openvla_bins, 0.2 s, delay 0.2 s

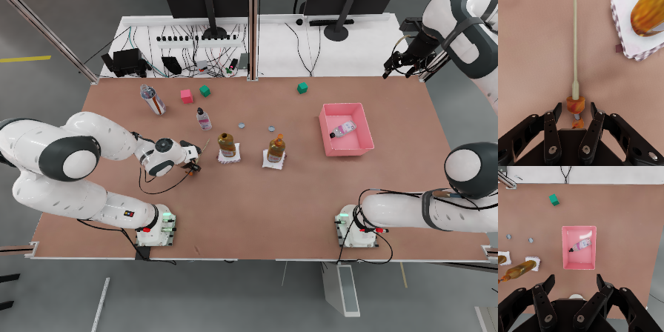R 585 -356 748, 0 38 93, 100 -3 1, 89. L -330 11 1102, 6 27 96, 90 39 -17, 65. Camera 1051, -1 -36 -93

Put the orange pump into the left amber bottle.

128 128 128 128 128 128 255 128 128 128 128 128 128 187
